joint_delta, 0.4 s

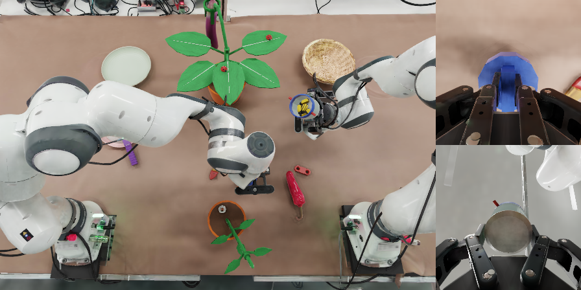R joints 4 30 6 -142 85 40 -17, 277 -231 376, -27 56 78, -94 0 -33, 65. L joints -46 35 -33 -109 29 137 82, 155 -86 79, 0 -2 -100, -5 100 -2, 15. Camera -84 17 1053, 35 1 -94, 0 -100 -1

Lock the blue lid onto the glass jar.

R500500500500500500500460 L559391453476364478430485
